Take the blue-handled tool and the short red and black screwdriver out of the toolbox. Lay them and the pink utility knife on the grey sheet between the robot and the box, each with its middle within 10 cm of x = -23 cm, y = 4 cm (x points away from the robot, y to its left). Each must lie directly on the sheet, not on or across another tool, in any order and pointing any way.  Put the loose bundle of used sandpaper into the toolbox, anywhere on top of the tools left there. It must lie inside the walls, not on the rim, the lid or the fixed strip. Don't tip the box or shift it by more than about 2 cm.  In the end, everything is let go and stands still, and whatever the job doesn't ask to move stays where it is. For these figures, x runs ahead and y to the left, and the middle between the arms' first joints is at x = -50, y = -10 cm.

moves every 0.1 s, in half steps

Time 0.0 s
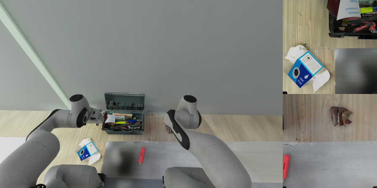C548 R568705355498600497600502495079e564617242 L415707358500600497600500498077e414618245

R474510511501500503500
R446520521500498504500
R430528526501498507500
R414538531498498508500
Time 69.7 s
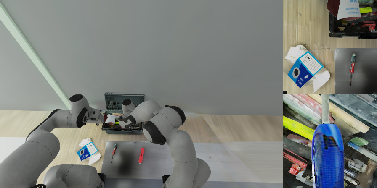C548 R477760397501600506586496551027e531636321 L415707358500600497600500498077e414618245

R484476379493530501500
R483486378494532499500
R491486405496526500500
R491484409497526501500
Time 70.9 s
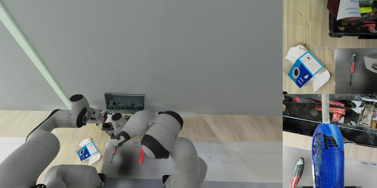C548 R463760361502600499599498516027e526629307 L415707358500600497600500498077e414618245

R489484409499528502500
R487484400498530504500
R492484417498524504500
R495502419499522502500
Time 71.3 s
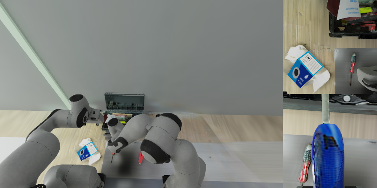C548 R458761349502600497600498504027e525628303 L415707358500600497600500498077e414618245

R498518422499522502500
R497534419499524502500
R500530435501518503500
R504552450501514503500
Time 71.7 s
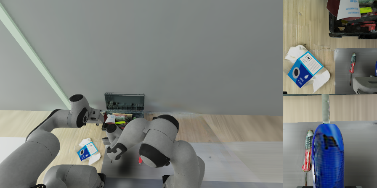C548 R456765340501600497600499496027e522629301 L415707358500600497600500498077e414618245

R506570463499510502500
R508588468499508502500
R507576474500506500500
R504580475
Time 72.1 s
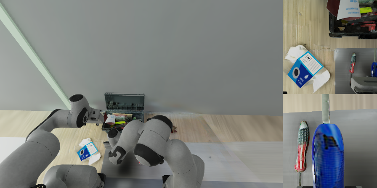C548 R458776336501600497600499494027e517634303 L415707358500600497600500498077e414618245

R500582475
R496586478
R495572484
R494568486
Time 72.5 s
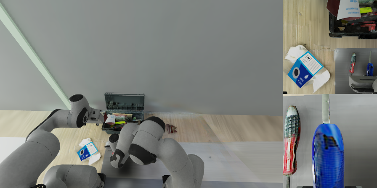C548 R458787333501600496600498494027e511641306 L415707358500600497600500498077e414618245

R494560490
R494552490
R494544490
R494536490
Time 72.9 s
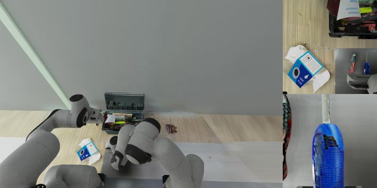C548 R458795332502600496600498494027e506647308 L415707358500600497600500498077e414618245

R495530493
R494524495
R496522495
R496518495
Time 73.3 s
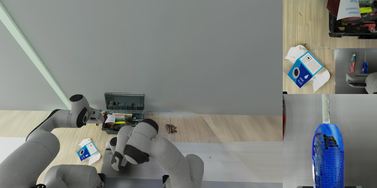C548 R458799332502600496600498494027e504650309 L415707358500600497600500498077e414618245

R496518495
R496518495
R497512494501504503516
R497508494501504503516
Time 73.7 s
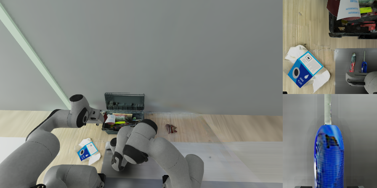C548 R458801332502600496600498494037e504652309 L415707358500600497600500498077e414618245

R497504494501504503512
R497500494
R497500494
R497500494
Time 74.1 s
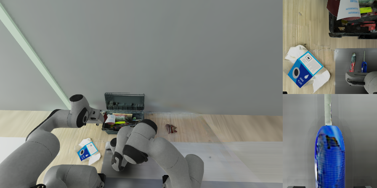C548 R457801332501600497600499493043e503652309 L415707358500600497600500498077e414618245

R499500493
R501500494
R501500494
R502500496
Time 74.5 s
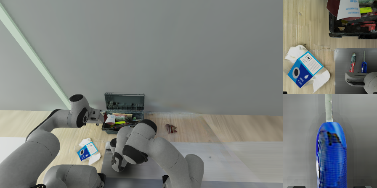C548 R457801331500600497600499492043e503653309 L415707358500600497600500498077e414618245

hold
hold
hold
hold
hold
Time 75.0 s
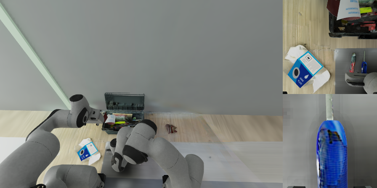C548 R457802331500600497600499492043e503653309 L415707358500600497600500498077e414618245

hold
hold
hold
hold
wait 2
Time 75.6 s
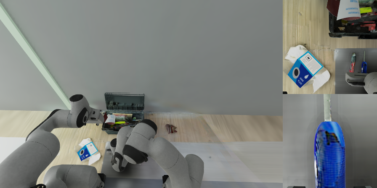C548 R457802331500600497600499492043e504652309 L415707358500600497600500498077e414618245

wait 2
R498472499
R500446500
R509406500
R523370499501502498500
R556386496499504497500
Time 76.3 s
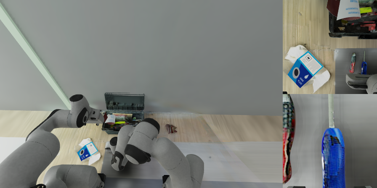C548 R457793332499600498600501492043e507646308 L415707358500600497600500498077e414618245

R585414493500506496500
R607448490500508496500
R586474491500506496500
R584488494501506498506
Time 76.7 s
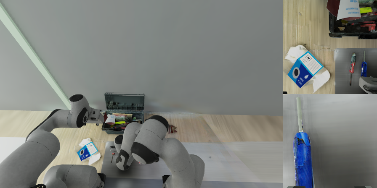C548 R469786331500600497599499488044e514637306 L415707358500600497600500498077e414618245

R585492497503506499506
R595492500503506499506
R574488500
R578484502503504499506
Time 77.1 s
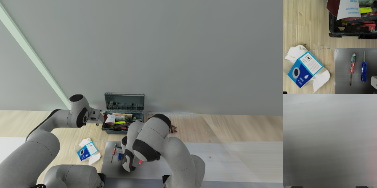C548 R480787330500600498599499484047e516636307 L415707358500600497600500498077e414618245

R580482503503502499506
R584482503503502499500
R575484503
R567484506503502499505
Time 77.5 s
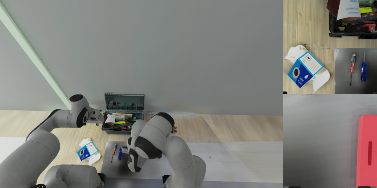C548 R491787329500600498598499481051e519635309 L415707358500600497600500498077e414618245

R555484506503500499505
R548484507
R542484506503498499500
R535484507
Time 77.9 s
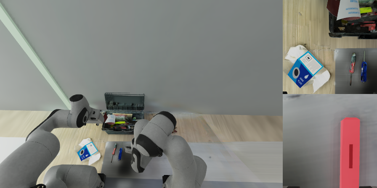C548 R498788329500600499598499479053e521635311 L415707358500600497600500498077e414618245

R530484507
R528484508503498499500
R528484508
R529484509
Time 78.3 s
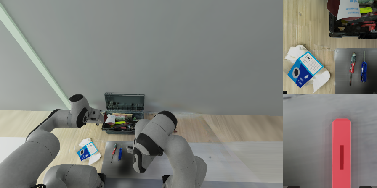C548 R500788329500600499598499478053e522634311 L415707358500600497600500498077e414618245

R525484509
R519484510
R513484509
R509484509
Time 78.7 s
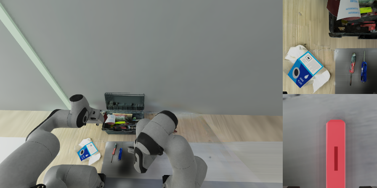C548 R502788329500600499597499477053e523634312 L415707358500600497600500498077e414618245

R509484509
R509486509
R507486508
R504490505
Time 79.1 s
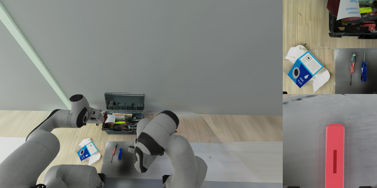C548 R503786330500600500598500479053e523633311 L415707358500600497600500498077e414618245

R502494501
hold
hold
R499504497
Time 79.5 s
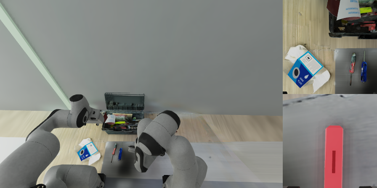C548 R504785330500600500598500480053e524632311 L415707358500600497600500498077e414618245

R498504499
hold
hold
hold
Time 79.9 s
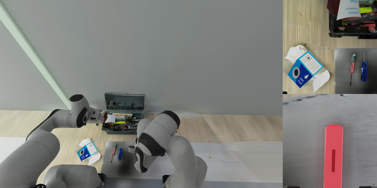C548 R504785330501600500598499480053e524632310 L415707358500600497600500498077e414618245

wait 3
R503524508500504500500
R508544515502506501500
R508544515502506501500
R506560514501506503495
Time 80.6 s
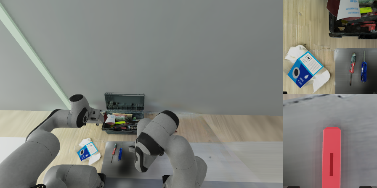C548 R505787331501600500598499479053e523634312 L415707358500600497600500498077e414618245

R503568511499506502495
R502570510499504502495
R500566509
R496558507
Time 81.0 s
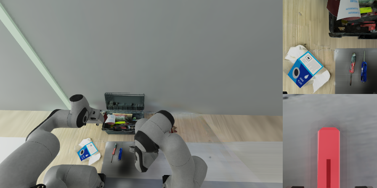C548 R506793332502600500597498478046e519640316 L415707358500600497600500498077e414618245

R495550506
R495544506
R495542504
R495540504
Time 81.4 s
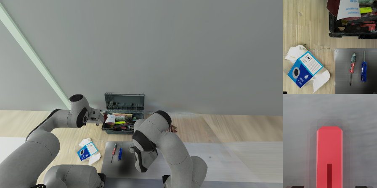C548 R505797332502600500597498478046e517644318 L415707358500600497600500498077e414618245

R496540503
R496536503
R496530503
R496526503
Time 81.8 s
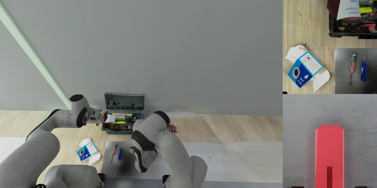C548 R506799332502600500597498478046e516646319 L415707358500600497600500498077e414618245

R496522503
R496520503
R496518503
R497518501
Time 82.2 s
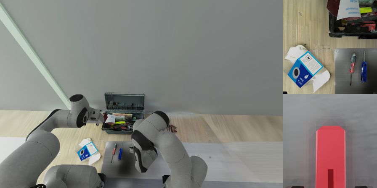C548 R505801333501600500597499477046e516647320 L415707358500600497600500498077e414618245

R498514499
R498510499
hold
hold
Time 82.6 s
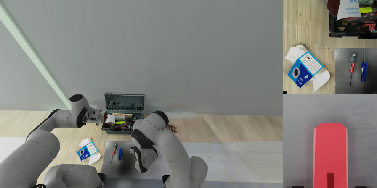C548 R505803333500600500597500477046e515650322 L415707358500600497600500498077e414618245

R498494499
R500494500
R500494500
R500494500
R500494500
R500494500
R500494500
R500494500
R500494500500500500495
R500494500500500500495
